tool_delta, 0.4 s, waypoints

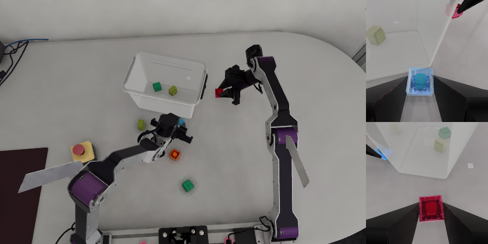R 134 849 516, -64 77 6, 8 0 100, 33. L -29 879 396, 36 63 69, 89 0 -46, 32. Camera 923, -2 91 41, 100 2 0

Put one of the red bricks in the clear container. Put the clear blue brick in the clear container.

R503499499500501500474 L507497476500499500475
